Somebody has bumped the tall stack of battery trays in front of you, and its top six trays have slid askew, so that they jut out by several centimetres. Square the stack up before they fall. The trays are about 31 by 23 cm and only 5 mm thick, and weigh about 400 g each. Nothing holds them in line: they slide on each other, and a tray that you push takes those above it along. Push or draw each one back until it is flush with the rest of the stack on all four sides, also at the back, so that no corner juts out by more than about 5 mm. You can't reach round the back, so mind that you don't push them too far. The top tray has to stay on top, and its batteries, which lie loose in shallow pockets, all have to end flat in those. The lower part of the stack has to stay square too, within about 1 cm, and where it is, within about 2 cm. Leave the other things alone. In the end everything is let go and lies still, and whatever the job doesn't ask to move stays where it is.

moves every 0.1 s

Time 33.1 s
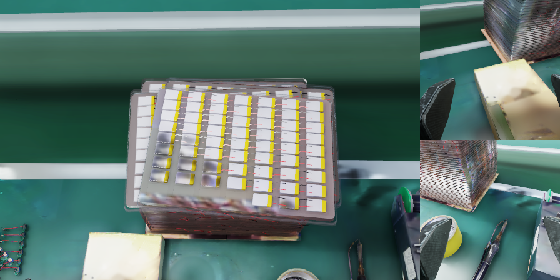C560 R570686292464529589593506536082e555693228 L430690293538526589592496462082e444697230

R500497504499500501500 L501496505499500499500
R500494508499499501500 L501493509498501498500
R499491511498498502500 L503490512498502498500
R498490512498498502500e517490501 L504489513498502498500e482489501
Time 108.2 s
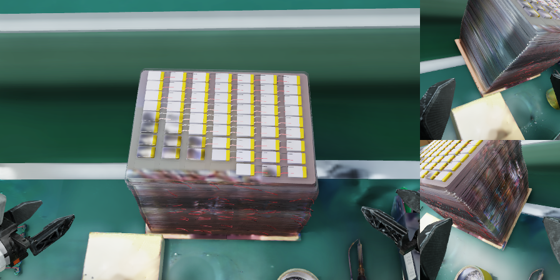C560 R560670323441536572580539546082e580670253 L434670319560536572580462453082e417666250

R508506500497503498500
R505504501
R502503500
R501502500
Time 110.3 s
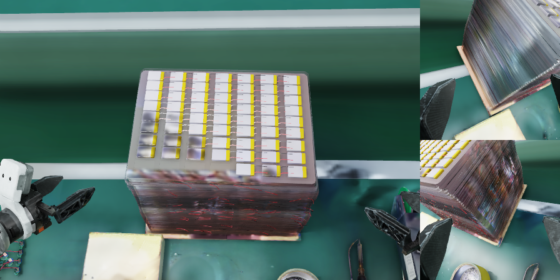C560 R561672324443538573581539544082e580669253 L439676333560536571580462453082e419667260

L505505512
L505504510
L506503509
L506501508
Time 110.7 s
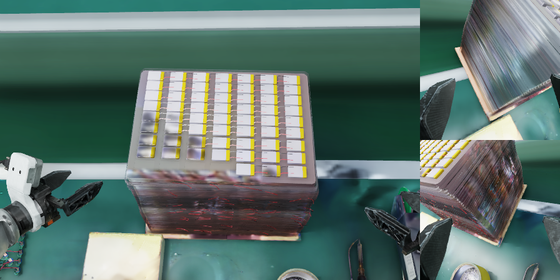C560 R561672324443538573581539544082e580669253 L441678337560536571579461453082e419668263

L506501508
L505501507
L505501507
L504500506
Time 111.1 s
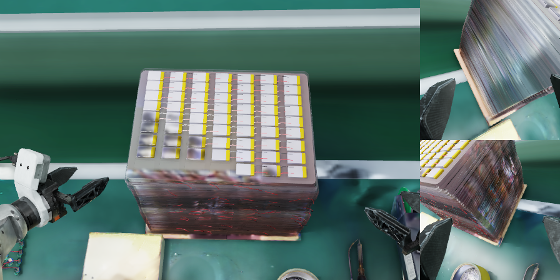C560 R561672324443538573581539544082e580669253 L443678339560537571579461453082e420669265

L504499505
L504499505
L504499505
L503499505
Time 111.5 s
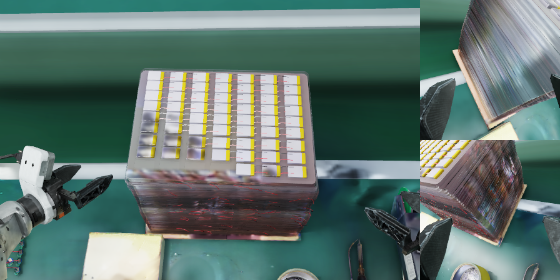C560 R561672324443538573581539544082e580669253 L444679340560537571579461453082e421669267

L504498504
L505498504
L506497503
L508497503
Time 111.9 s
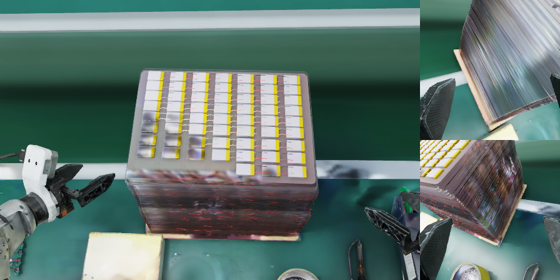C560 R561672324443538573581539544082e580669253 L445680341559538572580461454082e421670267

L508496503
L509496503
L508495502
L507495501
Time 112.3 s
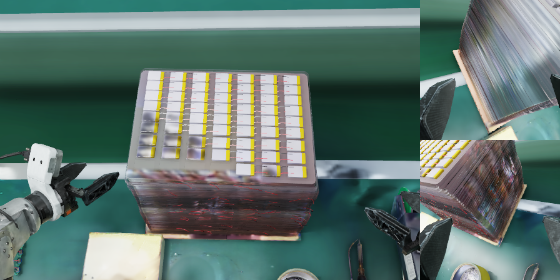C560 R561672324443538573581539544082e580669253 L446680342558538572580462455082e421670268

L505495501
L505495501
L504495501
L504495501
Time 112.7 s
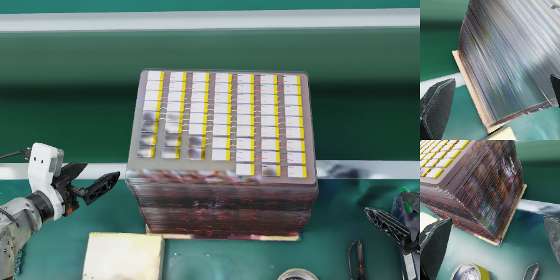C560 R561672324443538573581539544082e580669253 L447680342559538572580462454082e422670268

L503496500
L502497500
L501498500
hold
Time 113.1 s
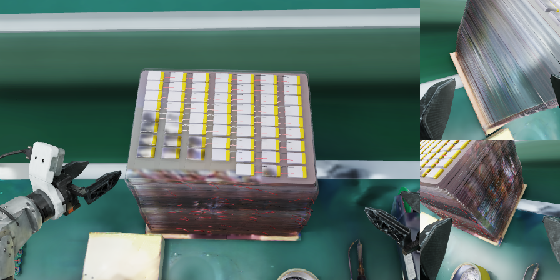C560 R561672324443538573581539544082e580669253 L447679342560537571580462453082e422670269

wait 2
L502500500
L505500500
L507500500
L506500500
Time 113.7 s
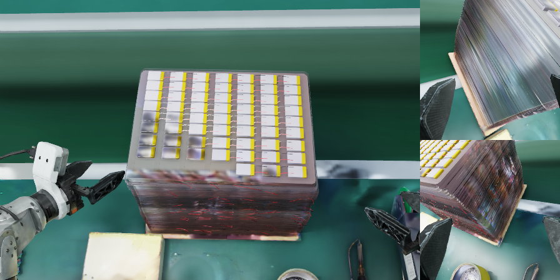C560 R561672324443538573581539544082e580669253 L449679342559537571580462453082e422671269

L505500499
L505499499
L504499499
L504501500
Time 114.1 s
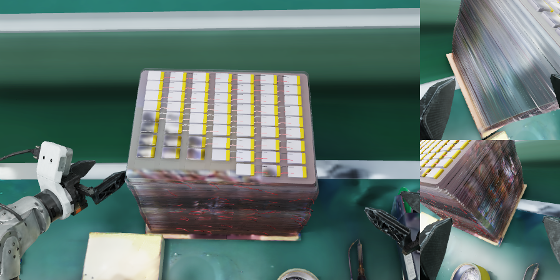C560 R561672324443538573581539544082e580669253 L450679342559537572580462453082e422671269

L504500500
L505500499
L506499499
L507498499
